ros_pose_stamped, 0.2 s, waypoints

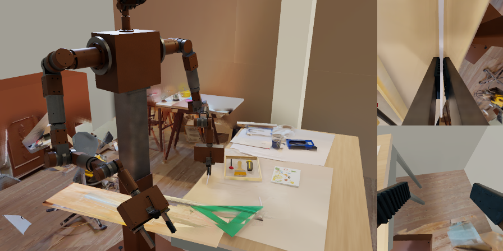R 601 -396 147, 75 0 -67, -2 -100 -1, 88. L 301 264 13, 1 0 -100, -86 -52 -1, 4. Base. Camera 1259 -1034 873, -61 72 -34, 76 65 0
right_pose: {position: {x: 0.6011, y: -0.3958, z: 0.1474}, orientation: {x: -0.913, y: 0.011, z: -0.408, w: 0.003}}
right_gripper: {position: 0.0880}
left_pose: {position: {x: 0.3009, y: 0.2643, z: 0.0133}, orientation: {x: -0.871, y: 0.491, z: -0.002, w: 0.002}}
left_gripper: {position: 0.0036}
base: {forward: 0.0000, left: 0.0000, turn_left: 0.000}

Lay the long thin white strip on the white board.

right_pose: {position: {x: 0.6016, y: -0.3959, z: 0.1480}, orientation: {x: -0.913, y: 0.011, z: -0.409, w: 0.003}}
left_pose: {position: {x: 0.3009, y: 0.2641, z: 0.0133}, orientation: {x: -0.870, y: 0.493, z: 0.002, w: -0.003}}
left_gripper: {position: 0.0000}
